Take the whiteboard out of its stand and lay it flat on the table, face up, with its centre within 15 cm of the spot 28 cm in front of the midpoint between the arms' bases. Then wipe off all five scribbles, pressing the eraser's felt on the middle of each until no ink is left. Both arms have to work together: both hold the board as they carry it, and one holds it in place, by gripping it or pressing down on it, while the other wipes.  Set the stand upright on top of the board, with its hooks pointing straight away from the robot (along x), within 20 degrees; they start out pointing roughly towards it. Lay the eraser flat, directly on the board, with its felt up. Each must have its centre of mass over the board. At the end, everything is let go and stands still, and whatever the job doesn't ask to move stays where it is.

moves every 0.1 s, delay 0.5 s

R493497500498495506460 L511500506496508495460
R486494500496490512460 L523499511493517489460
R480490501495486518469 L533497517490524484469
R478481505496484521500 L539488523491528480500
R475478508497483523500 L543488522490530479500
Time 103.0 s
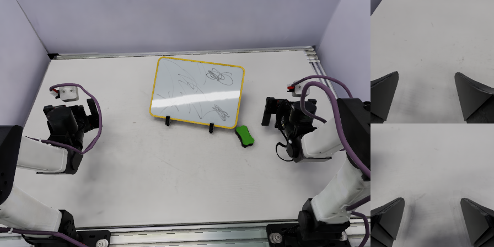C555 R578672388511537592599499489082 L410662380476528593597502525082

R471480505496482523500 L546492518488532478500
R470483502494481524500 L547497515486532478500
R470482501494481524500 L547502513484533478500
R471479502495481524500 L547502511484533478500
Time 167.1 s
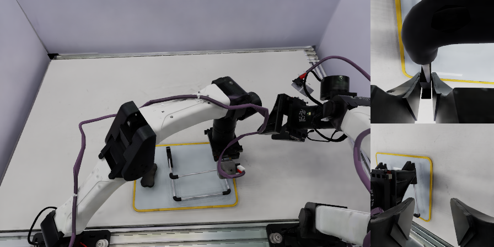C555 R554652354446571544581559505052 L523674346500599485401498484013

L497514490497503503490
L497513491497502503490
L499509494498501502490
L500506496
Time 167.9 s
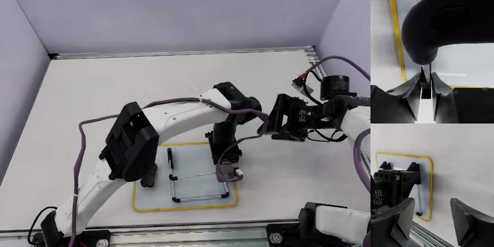C555 R554652354446571544581559505052 L523677345499599485401497487013

L500500499499500500532
L500500499499500500532
L500500499499500500529
hold
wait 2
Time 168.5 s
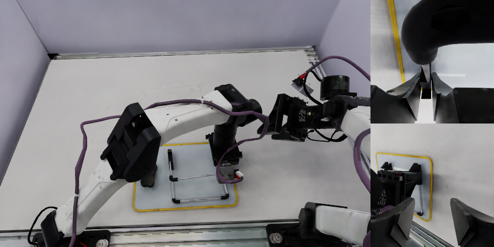C555 R554652354446571544581559505052 L523678345498599484401496488014

hold
L499499501
L499498501
L500490502
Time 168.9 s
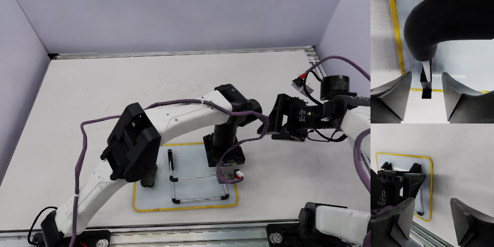C555 R554652354446571544581559505052 L523678344499599483401496488044

L501483502
L501472502
L500464502
L482457502500496500500
L465453502499492501500
L447453502499486502500
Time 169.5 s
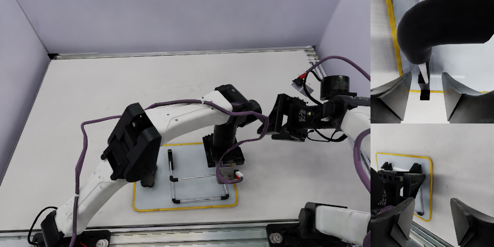C555 R554652354446571544581559505052 L523678344498598483401496488044

L441441507501481499500
L444442511503479496500
L449452509504479496500
L456467506502481497500
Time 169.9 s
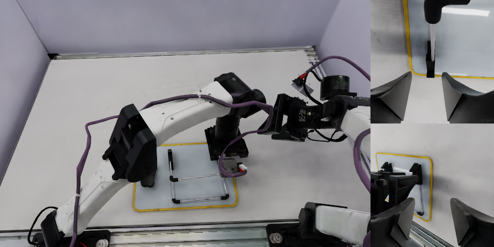C555 R554652354446571544581559505052 L523670344499599483401497488044

L470480503502485498500
L478483505502487497500
L481483505503488496500
L481482506504489495500
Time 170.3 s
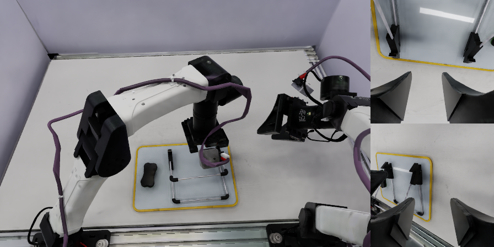C555 R554652354446571544581559505052 L506657345499598482404494474044

L483480506504489495500
L487480506505491495500
L492484505504492495500
L491487504503493496500
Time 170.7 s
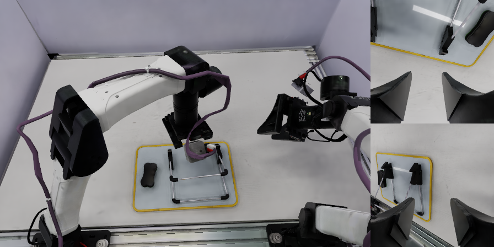C555 R554652354446571544581559505052 L495653345499598480408491461044

L491487504503493496500
L490486505504493496500
L490485504504493496500
L492485504504494495500
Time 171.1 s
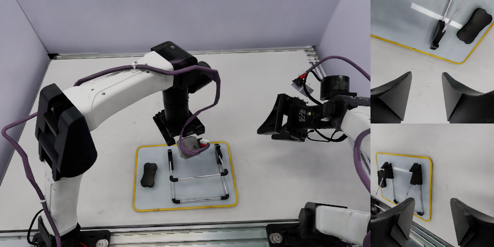C555 R554652354446571544581559505052 L491651346501598481411492455044

L494486504504495495500
L496488503504496496500
L498489503504496496500
L499489503504497496500
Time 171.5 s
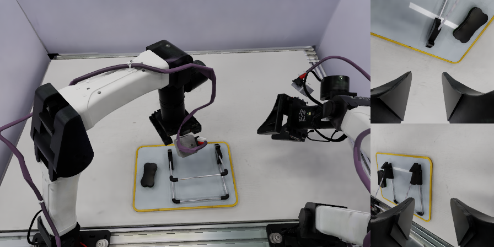C555 R554652354446571544581559505052 L488650347501598481413491452044

L499490503504497496500
L499489503504497496500
L499490503504497496500
L500493503503497497500
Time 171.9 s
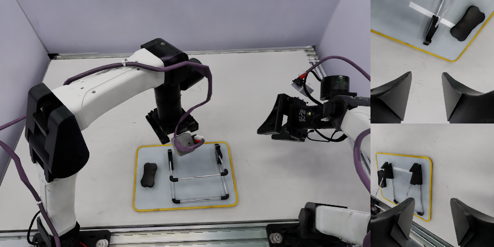C555 R554652354446571544581559505052 L487649347502598481414492450044

L500498502
L501502501
L501504500
L500503500
L500503500
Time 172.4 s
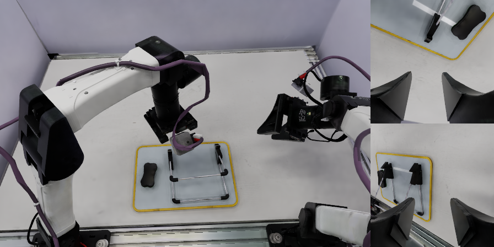C555 R554652354446571544581559505052 L486646347506599485415497448044

L500503500
L500503500
L500503500
L500503500
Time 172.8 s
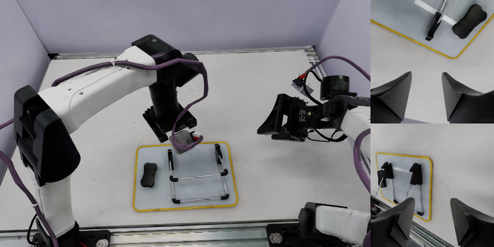C555 R554652354446571544581559505052 L486646347506599485415497447044

L500503500
L500503500
L500502500
L500503500
L501502500
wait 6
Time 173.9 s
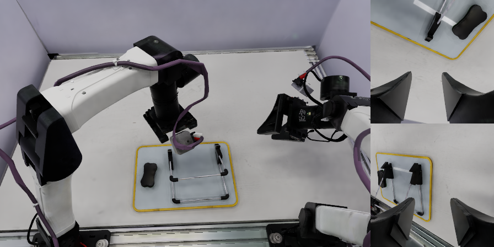C555 R554652354446571544581559505052 L486647347505599484415496447044

done
